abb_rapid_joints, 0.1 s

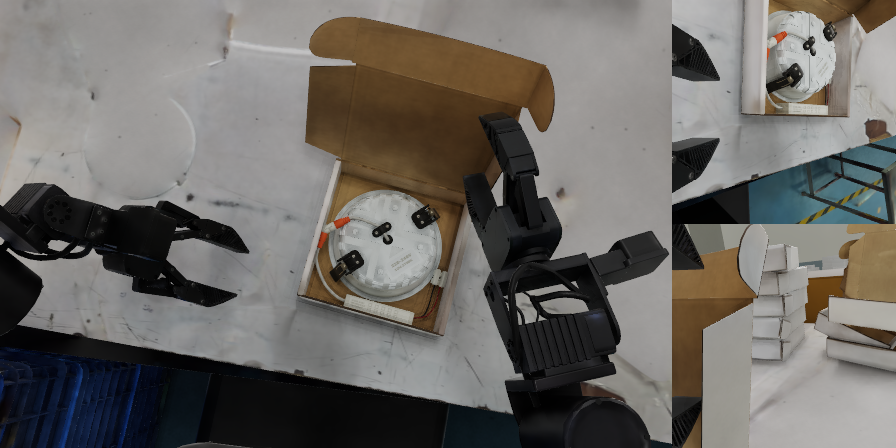R joints 11 -41 36 -128 -114 -25 -16, 431 -93 225, 84 41 -35, -35 -8 -93, 103. L joints 23 45 -6 -114 -7 4 -66, 234 163 96, -3 -69 -72, -100 3 1, 52. Camera 176 14 921, 17 4 -98, 21 -98 0
T_ROB_R: MoveAbsJ [10.6,-40.9,36.4,-128.2,-114.5,-25.5,-16.3], vmax, fine, tool0;
T_ROB_R: g_MoveTo 103.0;
T_ROB_L: MoveAbsJ [23.1,44.7,-6.0,-114.2,-6.8,4.1,-66.5], vmax, fine, tool0;
T_ROB_L: g_MoveTo 52.3;

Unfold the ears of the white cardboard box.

T_ROB_R: MoveAbsJ [13.5,-42.7,31.9,-128.5,-116.6,-22.8,-14.9], vmax, fine, tool0;
T_ROB_L: g_MoveTo 51.4;
